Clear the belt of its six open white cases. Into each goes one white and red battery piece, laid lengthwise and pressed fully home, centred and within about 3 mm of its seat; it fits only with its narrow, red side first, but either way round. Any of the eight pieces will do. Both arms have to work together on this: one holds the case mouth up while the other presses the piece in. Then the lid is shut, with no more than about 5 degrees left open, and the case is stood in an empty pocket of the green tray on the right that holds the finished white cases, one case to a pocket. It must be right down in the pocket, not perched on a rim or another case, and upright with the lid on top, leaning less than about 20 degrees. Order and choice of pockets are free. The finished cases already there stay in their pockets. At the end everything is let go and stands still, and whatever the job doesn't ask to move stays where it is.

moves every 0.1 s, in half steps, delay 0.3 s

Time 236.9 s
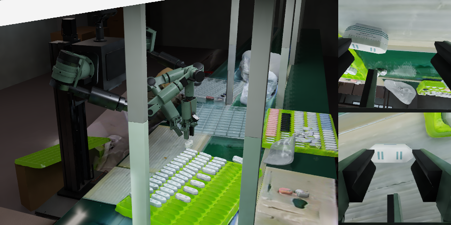C520 R524695691501600500444501417037e471645646 L521699710551580468540511591074e541626778

R502504499498402501500 L526484612510412537495
R502506499498402501500 L517492594501402516495e498534569
R502504499500400500500e501498497 L521498572498400504495e491544552
R500504500500400500500 L529502555497398499491
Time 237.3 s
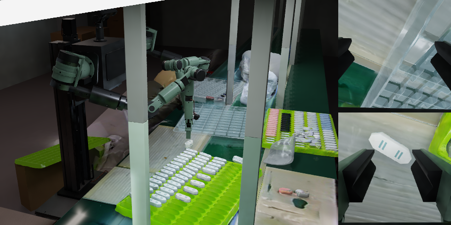C520 R523695691500600500502500400037e473643643 L529695739519598500477504597074e551623804

R500510500500428500500 L535502546497398495491
R500516500500452500500 L539500544497396492491
R500512500500474500500 L532500556497398492491
R500506500e493508512 L524502568499398491491
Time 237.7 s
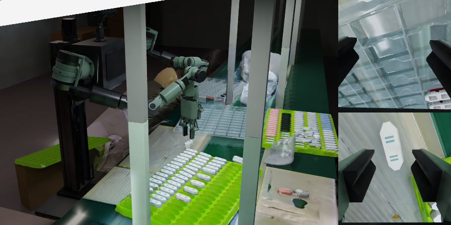C520 R523696691500600500570500428037e474642641 L534694753512599509414505551064e550629815

Re491508516 L508504581499398488491e478542550
L497504590500398486491e473548556
L482512600502398484491
L472514607503400483491
